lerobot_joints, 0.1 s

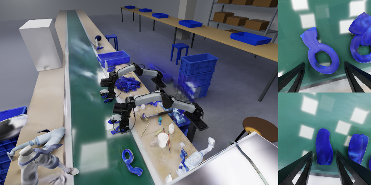R joints 9 158 148 -65 0 0, 574 -222 12, 26 4 -96, 15 -99 0, 57. L joints -14 157 147 -63 0 0, 565 165 17, 27 -7 -96, -25 -97 0, 93. Camera 727 929 878, -30 -76 -57, -93 37 -1
{"right_j1.pos": 8.9, "right_j2.pos": 158.3, "right_j3.pos": 148.5, "right_j4.pos": -64.7, "right_j5.pos": 0.0, "right_j6.pos": -0.1, "right_grip.pos": 58, "left_j1.pos": -14.3, "left_j2.pos": 157.4, "left_j3.pos": 147.1, "left_j4.pos": -63.4, "left_j5.pos": 0.2, "left_j6.pos": -0.2, "left_grip.pos": 95}

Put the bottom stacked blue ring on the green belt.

{"right_j1.pos": 9.2, "right_j2.pos": 144.1, "right_j3.pos": 139.8, "right_j4.pos": -64.6, "right_j5.pos": 0.1, "right_j6.pos": 0.2, "right_grip.pos": 59, "left_j1.pos": -15.9, "left_j2.pos": 143.9, "left_j3.pos": 136.1, "left_j4.pos": -63.4, "left_j5.pos": -1.1, "left_j6.pos": -3.9, "left_grip.pos": 96}
